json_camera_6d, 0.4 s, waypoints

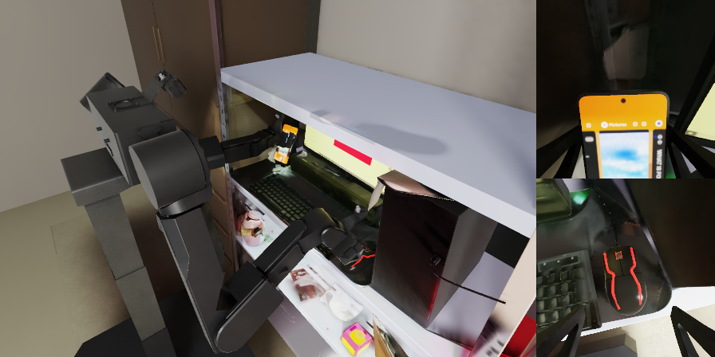R 229 193 878, 58 47 66, 39 55 -74, 81. L 88 -195 1377, 62 -22 75, 76 39 -51, 79. Camera 751, 0 -83 -56
{"right": {"position": [0.229, 0.193, 0.878], "rotation": [0.711, -0.690, -0.135, 0.391, 0.548, -0.740], "gripper": 0.081}, "left": {"position": [0.088, -0.195, 1.377], "rotation": [0.184, -0.891, -0.414, 0.765, 0.394, -0.510], "gripper": 0.079}}

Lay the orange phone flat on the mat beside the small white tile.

{"right": {"position": [0.229, 0.193, 0.878], "rotation": [0.711, -0.690, -0.136, 0.391, 0.548, -0.740], "gripper": 0.083}, "left": {"position": [0.097, -0.219, 1.360], "rotation": [0.157, -0.883, -0.443, 0.756, 0.396, -0.521], "gripper": 0.058}}
